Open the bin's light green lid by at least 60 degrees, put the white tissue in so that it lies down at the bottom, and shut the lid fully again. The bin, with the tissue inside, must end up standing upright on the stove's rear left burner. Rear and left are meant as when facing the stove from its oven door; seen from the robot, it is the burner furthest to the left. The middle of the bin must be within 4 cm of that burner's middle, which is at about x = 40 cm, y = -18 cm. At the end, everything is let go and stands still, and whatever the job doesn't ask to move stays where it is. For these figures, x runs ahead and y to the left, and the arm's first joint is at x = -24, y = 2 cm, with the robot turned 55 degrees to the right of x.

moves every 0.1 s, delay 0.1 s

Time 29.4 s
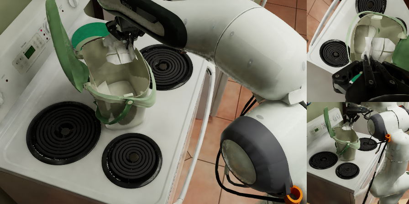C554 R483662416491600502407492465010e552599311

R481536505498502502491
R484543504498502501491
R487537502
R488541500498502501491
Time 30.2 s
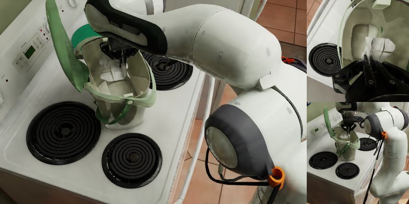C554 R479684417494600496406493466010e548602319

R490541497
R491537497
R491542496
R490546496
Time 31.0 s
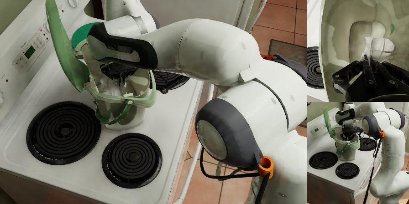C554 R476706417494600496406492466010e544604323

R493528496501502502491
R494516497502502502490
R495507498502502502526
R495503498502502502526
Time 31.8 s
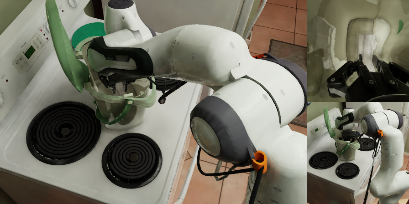C554 R474713416493600497406492467036e543606325

R501499497
R502498499
R502497499
R501498500
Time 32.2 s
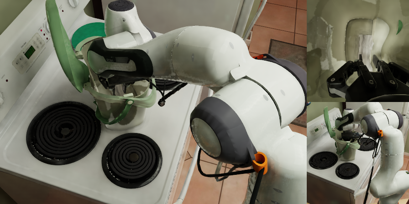C554 R474713416492600497406491468036e543605325

hold
hold
R502485501
R504469501
R506454502
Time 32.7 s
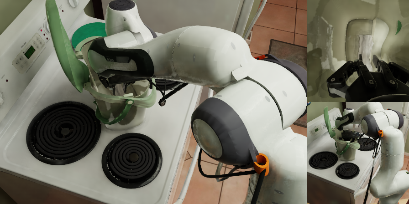C554 R475711416491600498406491468036e544604323

R507444501
R508441501
R508442502
R506460502497499499500
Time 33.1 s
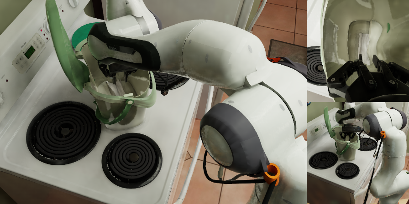C554 R476695416490600499406491468036e547602319

R504478502497499498500
R503492502497499498500
R502500502497499498500
R502501502497499498500
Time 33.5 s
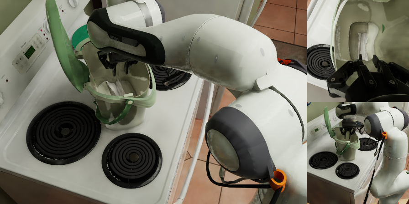C554 R477689416490600500406491468036e548601317

R502501503497499498500
R501500504
R500500505
R499500505
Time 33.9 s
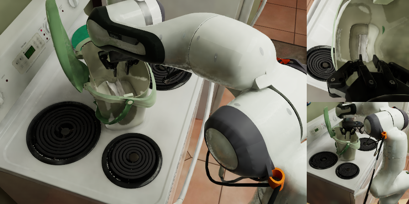C554 R478689416492600497406491468036e547601318

R499500503
hold
hold
hold
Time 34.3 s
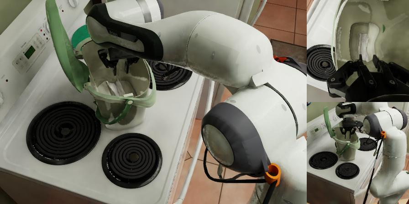C554 R477689417492600496406491467036e547602319

hold
R502500499
R502500499
R504477500
R506454500
R505433500
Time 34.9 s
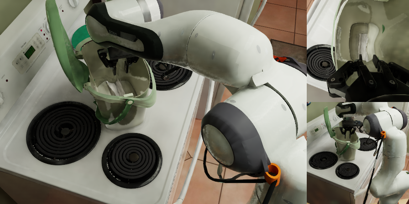C554 R477686417492600496406491467036e547602319

R503421499
R497419495509499498500
R492422494515499496500
R485426489519499495500
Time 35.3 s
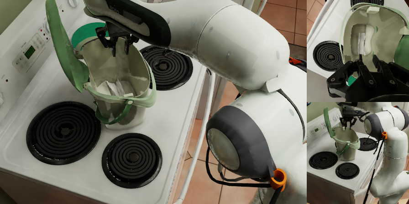C554 R478662418493600502407494465036e549600315

R481427485521500494500
R479428483521500494500
R479429484521500495500
R477430484522500495500
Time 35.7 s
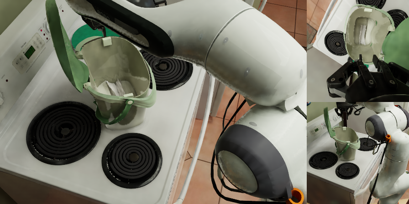C554 R472639414499597524408509462036e549598308

R476431485522500495500
R464442484522500495500
R452451482521500496500
R446472483517500497500
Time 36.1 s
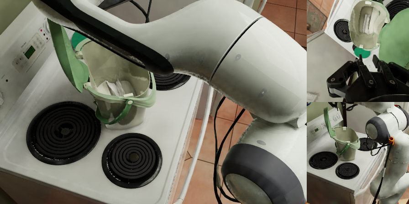C554 R464619409505588546410524464036e548598305

R443488486512500498500
R446500491509500499500
R457504497506501500500
R462505498505501500500
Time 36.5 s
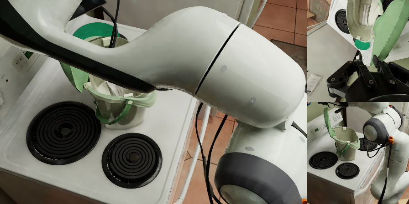C554 R451616404507582557411531466036e543599306

R467503496504501500500
R468502494504500500500
R470502493503500501500
R473502493
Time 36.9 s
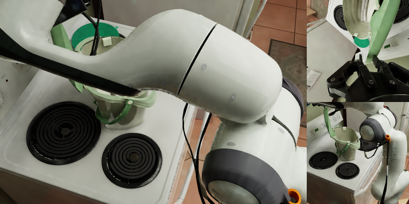C554 R444617404508580560411533468036e539601309

R477502494502500501500
R479502495
R480502494502500501500
R480502494
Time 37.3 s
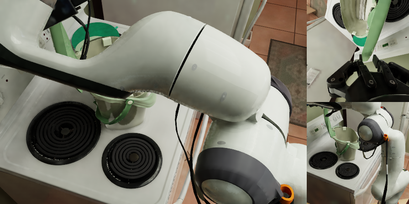C554 R440617403508579561412534468036e536602310

R480503493502500501500
R482502494
R485502495
R488502495
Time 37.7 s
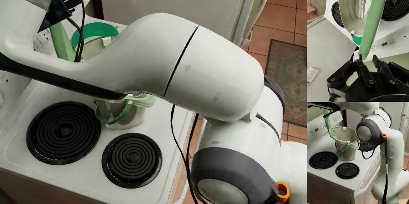C554 R438617403508578562412535468036e535603310

R489502495
R490502495
R491502496
R494501498
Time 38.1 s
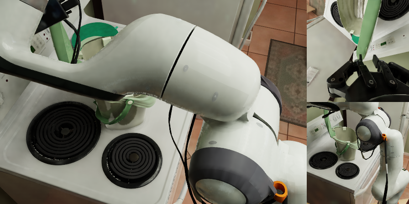C554 R436618402508578563411534468036e534603311

R497501500
hold
R501499502
R502499501
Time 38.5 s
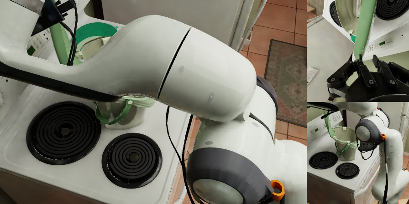C554 R435618402507578563411534469036e533604311

hold
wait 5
R503513500
R505526501
R510530502499500501500
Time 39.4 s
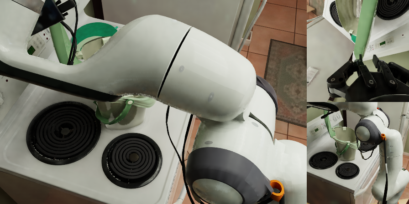C554 R435621402509578562412535469036e534603311

R514528504498500503500
R527517507495500508500
R539507510492501513500
R541500509492501513500
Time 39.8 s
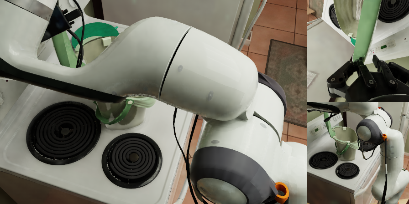C554 R439626405507581559410530469036e537602309

R546500510491500514500
R546503509490499514500
R543507508490498514500
R544511509490498514500
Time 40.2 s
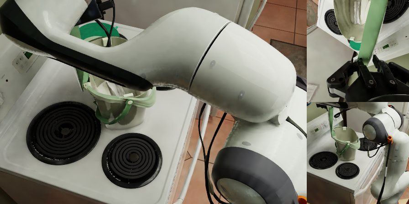C554 R452624409497586550406515469036e546598305

R545514510490498515500
R541515508491498514500
R541519509491498515500
R541522508491498515500
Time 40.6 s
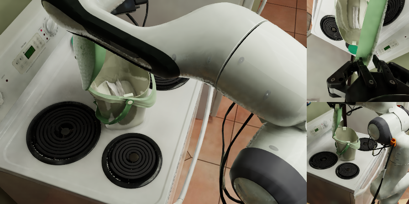C554 R464628413486591540405499468036e553596301

R537522508491499515500
R536526508491499516509
R534530508491498517509
R530529507492498516507
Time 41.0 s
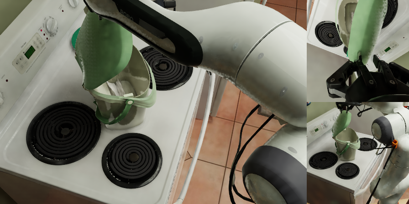C554 R475634417473592529407483468046e558596299

R528533507491499516509
R526536506491499517509
R522534505492499516506
R520537505492499517509
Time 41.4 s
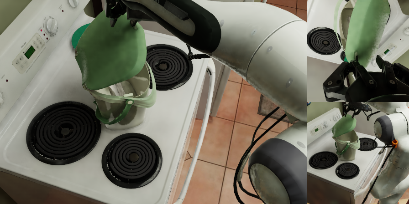C554 R483645419460590517411466469054e561595299

R518540505491499518509
R514538506492499516507
R512542508492499516508
R509545507491499517508
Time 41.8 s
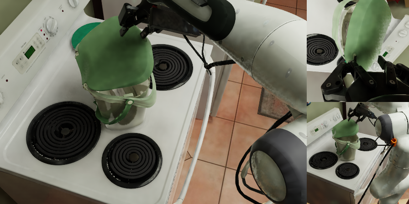C554 R487655420447584507418450471066e562596302

R506540506492499515505
R506539505492499514500
R504536502492498514500
R503525501494499511500
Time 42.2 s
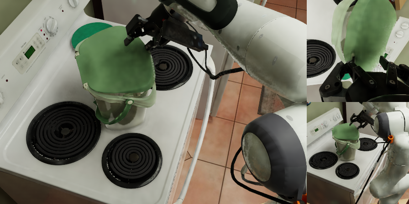C554 R488668421436577498426438474072e560597307

R503523501495499509500
R502521501496500508500
R502516500497500507500
R508510502498501505500
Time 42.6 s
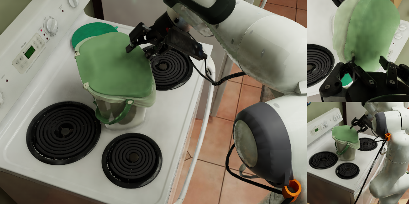C554 R488675421432573493431432475072e559598311

R512503503499502504500
R516498505499502504500
R517497505500502504500
R517496505500502503500
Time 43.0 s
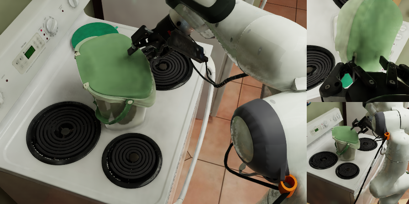C554 R490676421431572492432431475072e559598312

R515496506500502503500
R514496505500502503500
R514496506500502503500
R511496505500502503500
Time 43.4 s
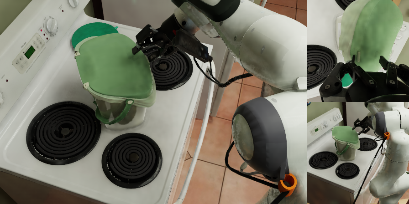C554 R493676422431572493432431475072e559598312

R509496504500502503500
R507496504
R506497503
R506497503
R506497503
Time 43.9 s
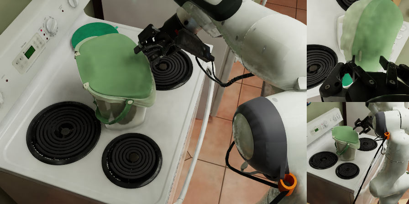C554 R494676423430571493432431476072e559598312

R505497503
R503498501
hold
R498500499
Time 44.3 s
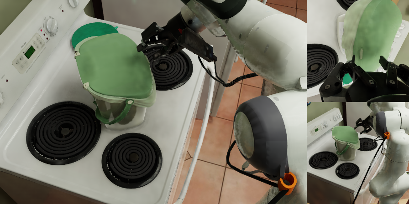C554 R496675424429570494433429477072e560598312

R497501498
R499501499
hold
hold
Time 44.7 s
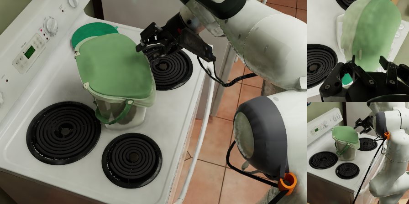C554 R495675423428570494433429476072e560598312

hold
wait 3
R502482500503500492500
R505462502507500485500
R502449500510500478500
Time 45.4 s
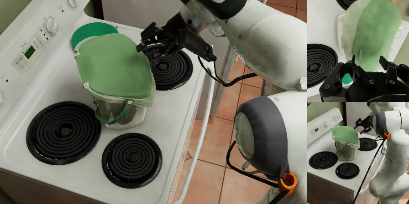C554 R496674423431573494431432474072e560598310

R496441499512501475500
R482453494513502475495
R470468490513502475495
R462486488512502476491
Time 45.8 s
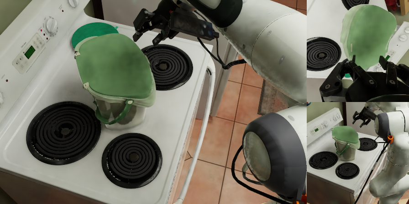C554 R493658420451587502418454467067e561596304

R458497488511502478494
R460501491511503481495
R461502492511503483494
R461500493511503483494
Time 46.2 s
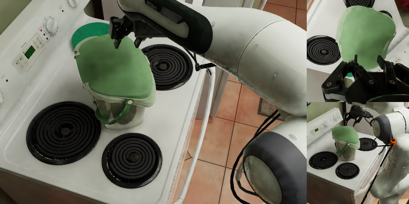C554 R480658413469595510411475463060e559596301

R462499493510502484494
R458499494511502484494
R456499494511502484494
R457500495510502484494
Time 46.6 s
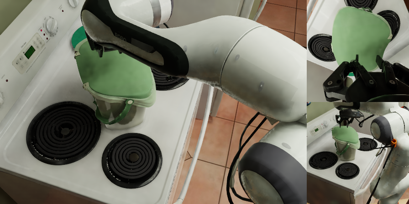C554 R467659407487597520408495461048e554596302

R456501493509502483494
R456501492509502482494
R460501494509502483495
R459504494510502482494
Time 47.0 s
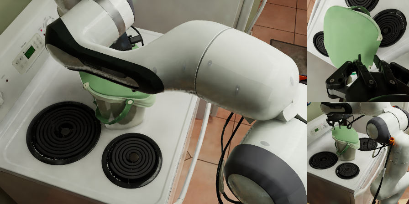C554 R457661402501596527409512461042e548598305

R458508494511502480494
R465507498509503484500
R464513498510503483500
R465518499511502481500
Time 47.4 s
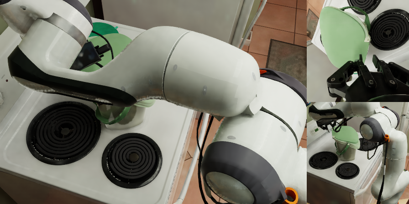C554 R448665397517592534413531462035e538602311

R473513501510502485500
R472521500510502484500
R475526500511502482500
R480520502510502485500
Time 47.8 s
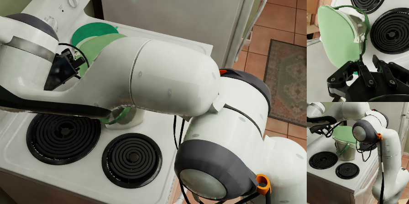C554 R442673395535584542421550465035e527608315

R480527501511502485500
R482531502512501484500
R485526503511501485500
R486531503512501483500
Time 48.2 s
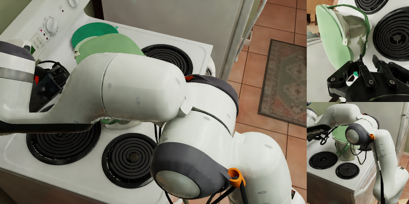C554 R439684394547574548430565469035e517616318

R488533504513501482500
R489524505512501485500
R494527507512501487500
R499528509511501488500
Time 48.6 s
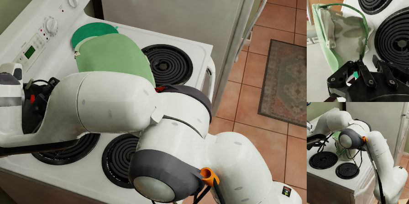C554 R439694394557564552440576473035e509622319

R503527510511501489500
R506524511510500490500
R507518511509500492500
R507512509509500494500
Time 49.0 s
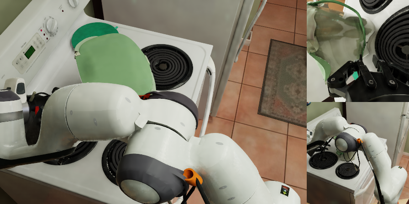C554 R442704397563555555448582477035e505628320

R507507507508499495500
R505503506508499496500
R503501504508498496500
R502501504507498497500
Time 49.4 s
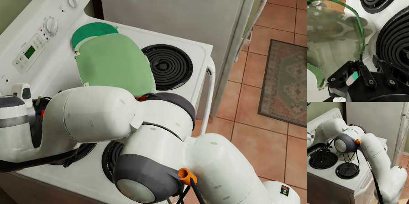C554 R445708399566551555451585479035e504629321

R501502504507498497500
R501502505507498497500
R500502505507498497500
R498501505507498498500
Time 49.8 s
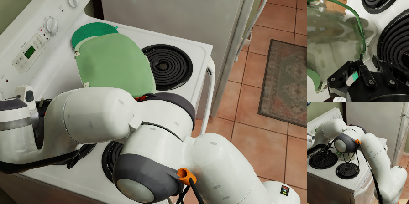C554 R447709399567549556454586480035e504630321

R496499504506498499500
R495497503506498500500
R494495503506498500500
R494495503506498500500
